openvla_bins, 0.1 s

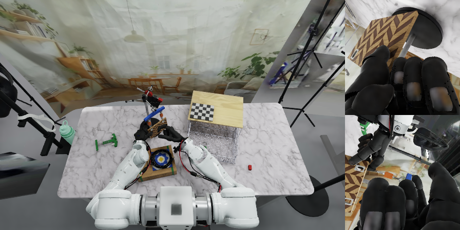R -77 107 1145, -91 -11 -40, 23 67 -70, 23, tips 3 -127 192, 18 -149 188, 11 -119 114, 15 -111 103, 21 -115 96. L -144 105 1338, 68 -13 72, -62 -63 47, 7, tips -19 148 195, -13 150 194, -11 118 119, -7 115 105, 2 117 92. Camera 1290, -3 -56 -83

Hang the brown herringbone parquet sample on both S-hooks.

126 126 130 139 137 126 73 128 128 128 128 128 128 128 128 128 128 128 128 128 128 128 125 126 129 129 127 128 0 128 128 128 128 128 128 128 128 128 128 128 128 128 128 128
